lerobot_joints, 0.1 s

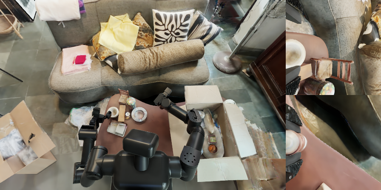R joints -66 -27 87 -71 -139 -4 -72, 556 -178 153, 24 -23 -94, -65 -76 2, 42. L joints 16 24 15 -123 20 50 -12, 461 349 215, 80 -11 -59, -16 -99 -3, 82. Camera -32 -10 1491, 45 2 -89, 3 -100 0
{"right_j1.pos": -65.6, "right_j2.pos": -27.2, "right_j3.pos": 87.5, "right_j4.pos": -71.5, "right_j5.pos": -139.2, "right_j6.pos": -4.0, "right_j7.pos": -71.8, "right_grip.pos": 50, "left_j1.pos": 15.5, "left_j2.pos": 24.2, "left_j3.pos": 15.0, "left_j4.pos": -123.1, "left_j5.pos": 20.2, "left_j6.pos": 50.4, "left_j7.pos": -12.1, "left_grip.pos": 100}

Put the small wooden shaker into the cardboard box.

{"right_j1.pos": -66.3, "right_j2.pos": -28.1, "right_j3.pos": 86.8, "right_j4.pos": -74.1, "right_j5.pos": -139.3, "right_j6.pos": -4.6, "right_j7.pos": -72.9, "right_grip.pos": 32, "left_j1.pos": 15.5, "left_j2.pos": 24.2, "left_j3.pos": 15.0, "left_j4.pos": -123.1, "left_j5.pos": 20.2, "left_j6.pos": 50.4, "left_j7.pos": -12.1, "left_grip.pos": 100}
